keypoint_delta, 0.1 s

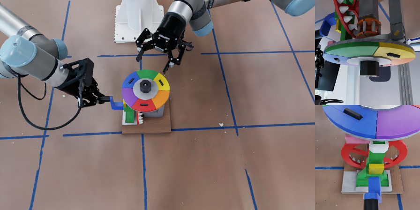R -180 664 338, 50 86 2, 4 0 -100, 23. L -1 499 365, -45 25 -86, 89 0 -46, 87. Camera 804, 4 90 43, 100 -4 0

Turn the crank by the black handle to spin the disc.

R499499495501500477499500523 L500500500496500502504500498
